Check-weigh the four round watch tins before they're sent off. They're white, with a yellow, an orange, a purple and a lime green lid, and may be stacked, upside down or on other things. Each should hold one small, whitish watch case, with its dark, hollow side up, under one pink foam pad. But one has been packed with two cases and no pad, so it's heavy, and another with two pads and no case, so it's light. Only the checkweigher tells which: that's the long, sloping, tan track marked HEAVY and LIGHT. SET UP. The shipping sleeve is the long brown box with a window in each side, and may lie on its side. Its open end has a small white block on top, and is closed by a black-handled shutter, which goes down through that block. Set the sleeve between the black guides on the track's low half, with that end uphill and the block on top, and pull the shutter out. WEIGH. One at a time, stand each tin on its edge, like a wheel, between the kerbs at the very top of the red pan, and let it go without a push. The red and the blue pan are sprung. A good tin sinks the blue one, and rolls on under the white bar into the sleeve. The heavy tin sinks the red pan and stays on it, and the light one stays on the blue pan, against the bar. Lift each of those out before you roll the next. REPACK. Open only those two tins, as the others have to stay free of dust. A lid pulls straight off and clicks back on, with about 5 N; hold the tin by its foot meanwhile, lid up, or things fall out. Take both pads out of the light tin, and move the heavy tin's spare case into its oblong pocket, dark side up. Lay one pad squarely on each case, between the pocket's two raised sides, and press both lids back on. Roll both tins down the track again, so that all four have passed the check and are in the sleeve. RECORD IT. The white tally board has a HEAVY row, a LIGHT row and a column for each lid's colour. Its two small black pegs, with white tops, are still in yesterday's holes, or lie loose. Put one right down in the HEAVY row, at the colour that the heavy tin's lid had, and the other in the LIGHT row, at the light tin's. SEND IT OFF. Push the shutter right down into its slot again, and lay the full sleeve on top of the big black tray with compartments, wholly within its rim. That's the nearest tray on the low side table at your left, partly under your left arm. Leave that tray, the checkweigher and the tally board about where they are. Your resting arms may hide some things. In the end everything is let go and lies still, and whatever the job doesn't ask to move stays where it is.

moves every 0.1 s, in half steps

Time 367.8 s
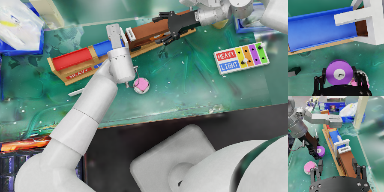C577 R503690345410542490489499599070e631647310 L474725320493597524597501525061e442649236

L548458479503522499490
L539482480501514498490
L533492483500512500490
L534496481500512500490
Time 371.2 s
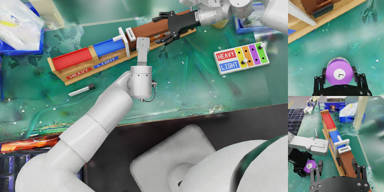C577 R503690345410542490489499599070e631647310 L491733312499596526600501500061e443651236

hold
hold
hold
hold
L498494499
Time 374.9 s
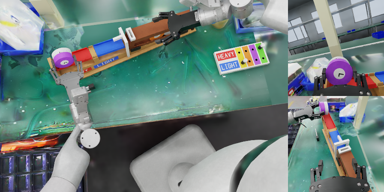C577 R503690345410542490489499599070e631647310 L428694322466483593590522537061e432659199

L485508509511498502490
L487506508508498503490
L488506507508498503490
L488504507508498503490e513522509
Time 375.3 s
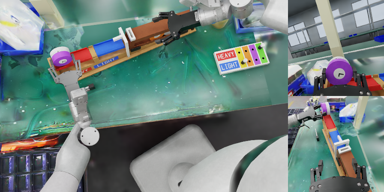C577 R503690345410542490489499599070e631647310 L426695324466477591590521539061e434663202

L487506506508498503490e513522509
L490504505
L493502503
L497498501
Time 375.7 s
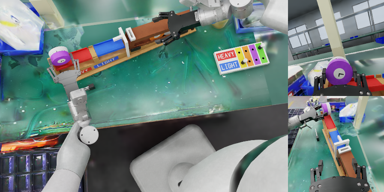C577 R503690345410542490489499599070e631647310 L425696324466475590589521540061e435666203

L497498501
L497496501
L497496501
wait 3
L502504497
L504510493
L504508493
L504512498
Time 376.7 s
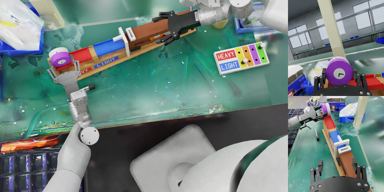C577 R503690345410542490489499599070e631647310 L425697324465474590589521540061e436666203

L501514498
L503514499
L503514499
L503514499
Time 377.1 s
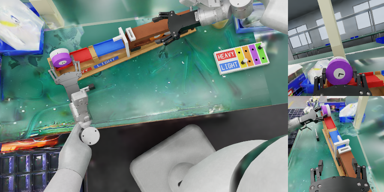C577 R503690345410542490489499599070e631647310 L425699324465474590589521540061e436667204

L501512498
L503506499
L503504499
hold
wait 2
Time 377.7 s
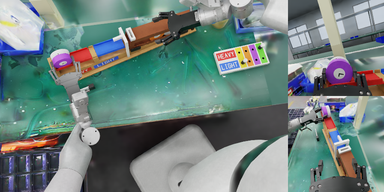C577 R503690345410542490489499599070e631647310 L425700323465474590589521540061e437668204

hold
hold
hold
L500500500500500500514
L500500500500500500510
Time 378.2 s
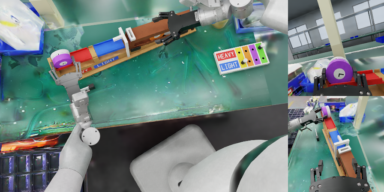C577 R503690345410542490489499599070e631647310 L425700323465474590589521540065e437668204

L500500500500500500508
hold
hold
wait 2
L504496493
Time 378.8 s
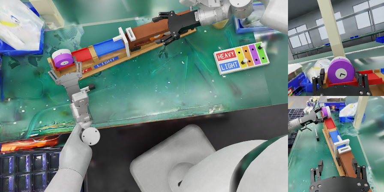C577 R503690345410542490489499599070e631647310 L425700323465474590589521540070e437667203

L507494486
L509490475
L512486467
L516480458
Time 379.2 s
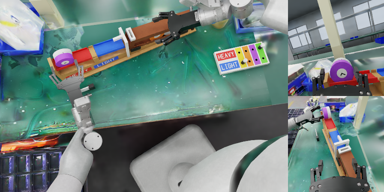C577 R503690345410542490489499599070e631647310 L428697318466474590589521540070e435666199

L518480454
L511488469
L507496483487508494500
L505496489473516490500
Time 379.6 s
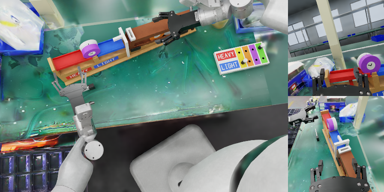C577 R503690345410542490489499599070e631647310 L431696313469482593591520535070e433661192

L500486488471518490500
L503482488472518491500e485444440
L503484488471518490500e492448440
L499482487472518489500
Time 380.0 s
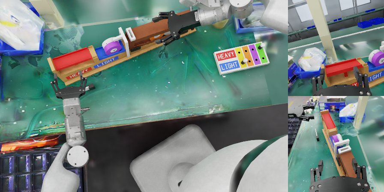C577 R503690345410542490489499599070e631647310 L432696310482507598597519517070e429649181

L500478488473518490500
L499478490472518491500
L501478491472518491500
L501476491473518490500
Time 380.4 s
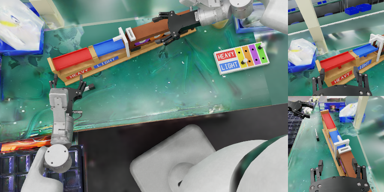C577 R503690345410542490489499599070e631647310 L433695308497530595599513500070e429641174

L501476491473518490500
L500476493473518490500
L498478492472518491500
L497478493472518491500
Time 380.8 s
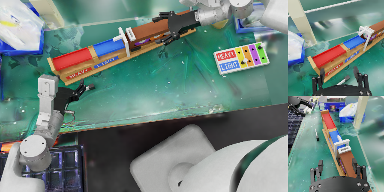C577 R503690345410542490489499599070e631647310 L435694305513550586599503484070e429637173

L496480499484510495500
L497484505
L502494501
L500494500
L500494500
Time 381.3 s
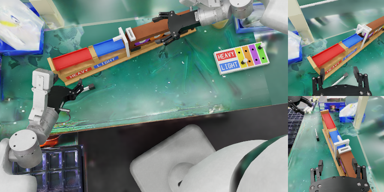C577 R503690345410542490489499599070e631647310 L434692305516553583598501481070e429636174

L502494501
L500496500
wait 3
R524508496501500496500
R548514493501498491500
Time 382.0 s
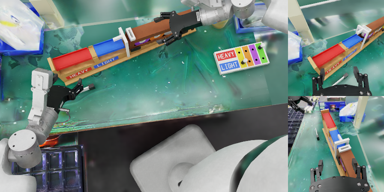C577 R506690345410543490488499599070e633646309 L434691305516553583598501481070e429636173

R568520492499498490464
R572522492501498491464
R572522492501500491475
R570522491500500493493
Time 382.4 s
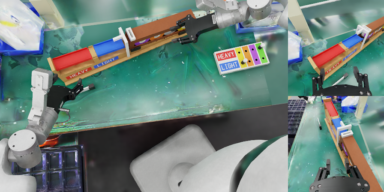C577 R520694343413548489487499599035e640641304 L434691305516553583598501481070e429636173

R571522489500498493500
R573524490501498491500
R572522492501498491500
R573524490501498491500
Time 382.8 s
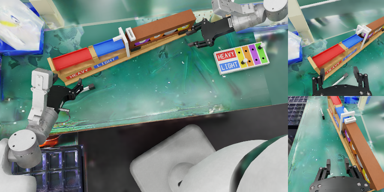C577 R534698341416553488485499599034e646637299 L434691305516553583598501481070e429636173

R570524491500500493500
R571524489500500493500
R574524489501498491500
R573524490501498491500
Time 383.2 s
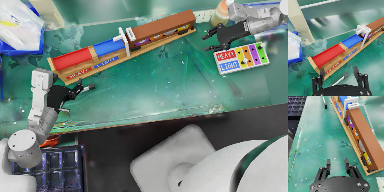C577 R548702339419557487483499599034e651632293 L434691305516553583598501481070e429636173

R572522492500498493500
R573524490500500493500
R572526492501500491500
R573526490501498491500
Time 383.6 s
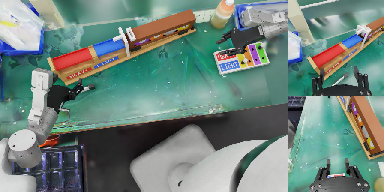C577 R561706337422561486482499598034e654628289 L434691305516553583598501481070e429636173

R572526492501500491500
R572528492501500491500
R571528489500498493500
R570528491500500493500
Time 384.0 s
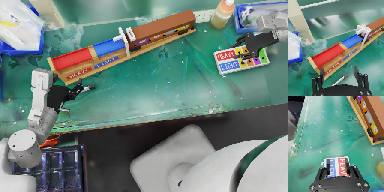C577 R575711335425565486481499598034e656624285 L434691305516553583598501481070e429636173

R562526493500500493500
R545520494499500494500
R532520495499500494500e498488503
R528520494e497490505
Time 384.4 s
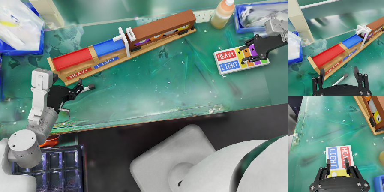C577 R583715335427567486480499598034e656622284 L434691305516553583598501481070e429636173

R528524490499500494500
R523520494
R517514497499498497500
R516514498
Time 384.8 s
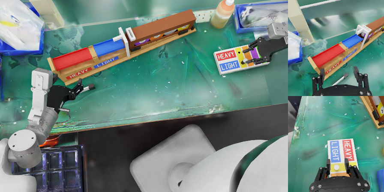C577 R587718334429569486480499598034e656622285 L434691305516553583598501481070e429636173

R512512496
R510512495499500497500
R512512496
R508508498
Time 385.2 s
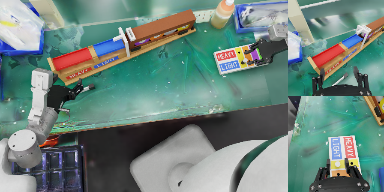C577 R589720333430570486480500598034e656622285 L434691305516553583598501481070e429636173

R504504498
hold
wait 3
R503514499
R505528503
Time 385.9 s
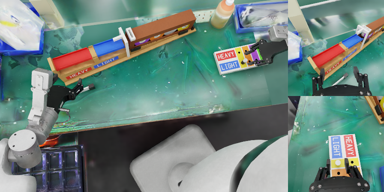C577 R590722334430570486480500598034e656623285 L434691305516553583598501481070e429636173

R503522502
R497518501
R496518499
R494520498
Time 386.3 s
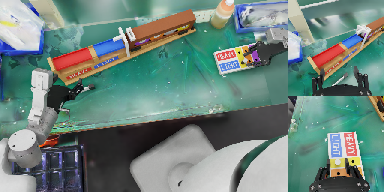C577 R590726334430570486480500598034e655625287 L434691305516553583598501481070e429636173

R494518498
R494516498
R497514498
R496514499
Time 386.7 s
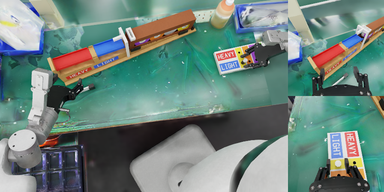C577 R589729333430570486480500598034e654627288 L434691305516553583598501481070e429636173

R496514499
R498508499501500498471
R500504500501500498471
R500500500500500500482
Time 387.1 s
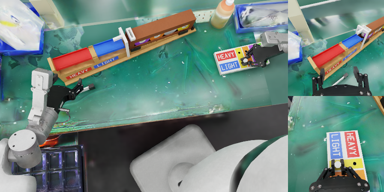C577 R588730333430570486480499598013e654627289 L434691305516553583598501481070e429636173

R500500500500500500493
R500500500500500500493
R500500500500500500493
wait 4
R500492500
R500482500
R500468500
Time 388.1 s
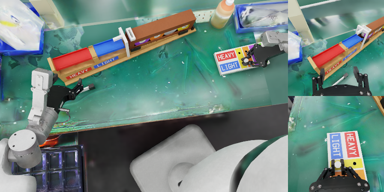C577 R589728333431571486479500598013e654626288 L434691305516553583598501481070e429636173

R499458502
R506462523
R511472541
R512482544
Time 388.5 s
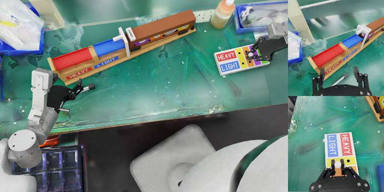C577 R591722337431571485479500598013e655625287 L434691305516553583598501481070e429636173

R507496533
R506504528
R502506523
R501506520
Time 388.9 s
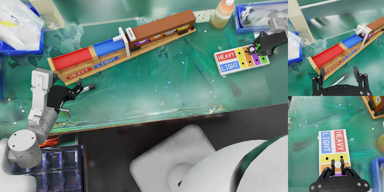C577 R592723342431571486480500598013e654628289 L434691305516553583598501481070e429636173

R501504517
R499504516
R499504516
R502504516
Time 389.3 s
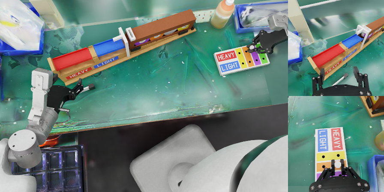C577 R593725344431571486480500598013e653630291 L434691305516553583598501481070e429636173

R500500512
R497498505
R496498502
R498498503
R498498503
R496498502
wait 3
R500504500
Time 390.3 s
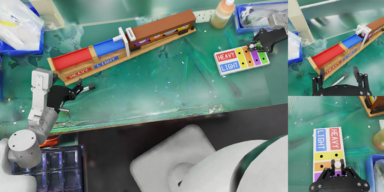C577 R593725345431571486479499598013e653631291 L434691305516553583598501481070e429636173

R498510499
R499512497
R502512497
R504512498
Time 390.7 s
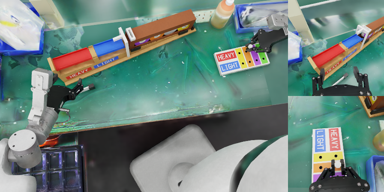C577 R592726346430570486479499598013e652632292 L434691305516553583598501481070e429636173

R504514498
R504516498
R504518498
R502518497
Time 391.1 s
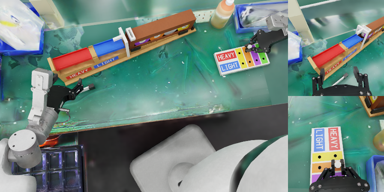C577 R592727346430570486479498598013e652632292 L434691305516553583598501481070e429636173

R500500500500500500490
R500500500
hold
hold
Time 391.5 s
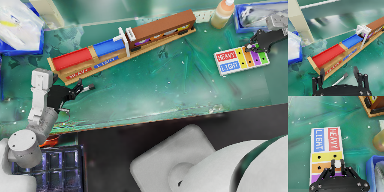C577 R592727346430570486479498598013e652632292 L434691305516553583598501481070e429636173

R504498498
R505494496498502496490
R507494493
R507496493
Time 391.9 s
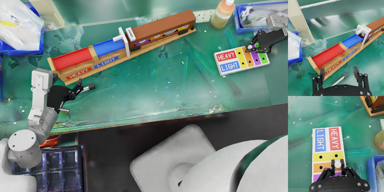C577 R592726345430570486480499598013e652632292 L434691305516553583598501481070e429636173

R508504495
R505508496
R504510498
R501512498
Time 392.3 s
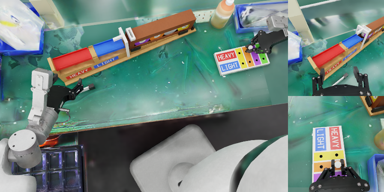C577 R593727345430570487480499598013e652632292 L434691305516553583598501481070e429636173

R501514498
R503516499
R503516499
R502518497
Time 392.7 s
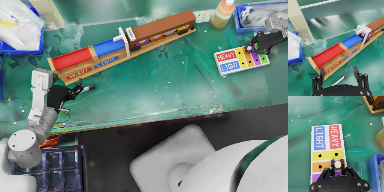C577 R593730345430570486480499598013e652633293 L434691305516553583598501481070e429636173

R502512497
R504510498
R503512499
R503512499
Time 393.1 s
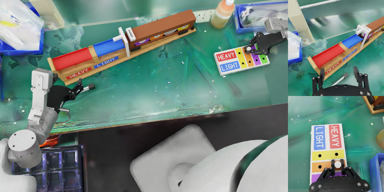C577 R593730345430570486479499598013e651634293 L434691305516553583598501481070e429636173

R500500500500500500490
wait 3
R500502500500500500522
R500502500500500500522
R501502498500500500517
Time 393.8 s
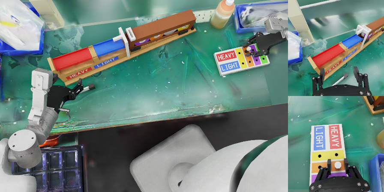C577 R592730345430570486479499598032e651634293 L434691305516553583598501481070e429636173

hold
hold
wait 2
R500490500
R500480500
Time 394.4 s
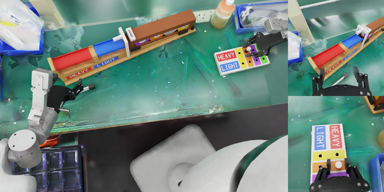C577 R593730345430570486479499598033e652633293 L434691305516553583598501481070e429636173

R501464503
R499450504
R518446509500510500500
R536448514500520500500
